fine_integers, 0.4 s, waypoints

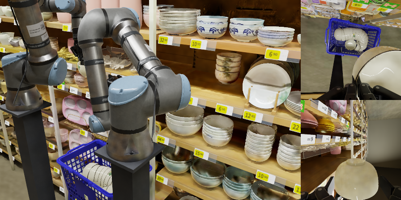R 303 135 87, 27 96 2, -96 27 1, 88. L 318 278 137, -17 -17 -97, 13 -98 14, 4. Camera -569 -807 485, 75 55 -38, 59 -80 0
30321,13501,8693,-9946,13152,10179,8760,31788,27776,13733,29667,1754,-2739,416

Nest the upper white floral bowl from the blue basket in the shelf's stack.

32519,22496,6893,-9948,13160,10177,8758,31826,27793,13738,29677,1754,-2713,17
